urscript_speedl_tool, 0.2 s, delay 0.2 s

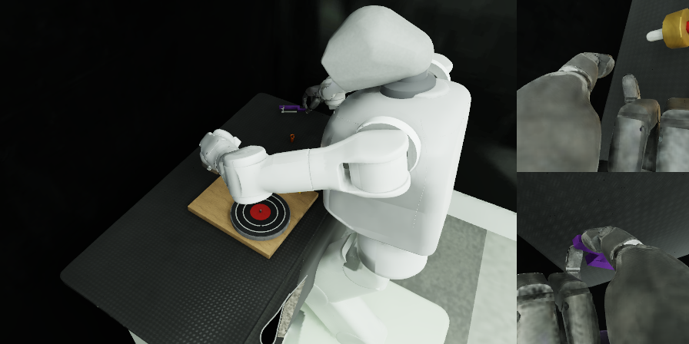R 226 1045 1424, -26 96 3, 0 3 -100, 7, tips -38 -89 191, -35 -101 190, -21 -77 97, -3 -80 91, 17 -87 79. L -147 942 1044, 7 24 97, -2 97 -24, 18, tips -42 87 193, -41 112 193, -20 80 101, 0 82 92, 19 85 84. Camera 1086, 1 71 70, 100 -1 0

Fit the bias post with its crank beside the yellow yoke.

speedl(in_tool([-0.036, 0.048, -0.025, -0.13, -0.08, -0.14]), a=5) # right
rq_move(255) # right
set_thumb([0.000, 0.000, 0.000]) # right
set_index([0.000, 0.000, 0.000]) # right
set_middle([0.000, 0.000, 0.000]) # right
set_ring([0.000, 0.000, 0.000]) # right
set_little([0.000, 0.000, 0.000]) # right
speedl(in_tool([0.022, -0.025, -0.020, 0.02, 0.05, 0.32]), a=5) # left
rq_move(192) # left
set_thumb([-0.002, -0.005, 0.002]) # left
set_index([0.000, 0.000, 0.000]) # left
set_middle([0.000, 0.000, 0.000]) # left
set_ring([0.000, 0.000, 0.000]) # left
set_little([0.000, 0.000, 0.000]) # left
